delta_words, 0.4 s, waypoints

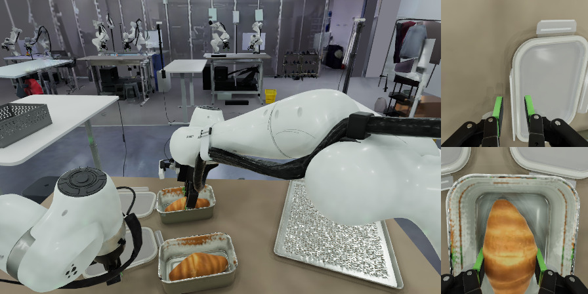R -114 544 678, -24 97 -4, -17 0 99, 63. L -262 540 435, -14 94 30, -39 -33 86, 28. Camera 573, 0 44 90, 100 1 0

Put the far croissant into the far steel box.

R left 1 down 6 away 1 tipaway 0 open 14 L down 6 away 2 tipaway 0 close 28
